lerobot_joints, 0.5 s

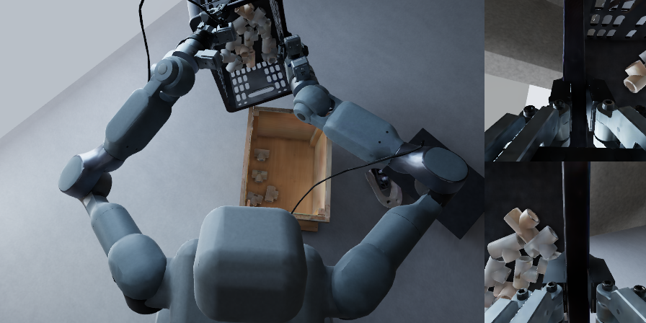R joints 19 49 -62 94 83 -10 38, 746 -79 580, 94 24 -25, 29 -94 19, 14. L joints 1 -51 17 -95 11 30 27, 744 85 697, 91 -39 -18, -29 -27 -92, 10. Camera -13 6 1585, 32 2 -95, 5 -100 -1
{"right_j1.pos": 18.8, "right_j2.pos": 49.1, "right_j3.pos": -62.3, "right_j4.pos": 94.3, "right_j5.pos": 82.8, "right_j6.pos": -9.5, "right_j7.pos": 37.8, "right_grip.pos": 14, "left_j1.pos": 1.4, "left_j2.pos": -51.5, "left_j3.pos": 17.0, "left_j4.pos": -95.3, "left_j5.pos": 11.5, "left_j6.pos": 29.9, "left_j7.pos": 27.4, "left_grip.pos": 10}

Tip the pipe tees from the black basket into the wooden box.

{"right_j1.pos": 19.7, "right_j2.pos": 41.8, "right_j3.pos": -63.4, "right_j4.pos": 102.0, "right_j5.pos": 74.8, "right_j6.pos": -12.3, "right_j7.pos": 39.5, "right_grip.pos": 0, "left_j1.pos": 12.1, "left_j2.pos": -53.1, "left_j3.pos": 12.2, "left_j4.pos": -103.0, "left_j5.pos": 11.9, "left_j6.pos": 31.0, "left_j7.pos": 17.3, "left_grip.pos": 0}
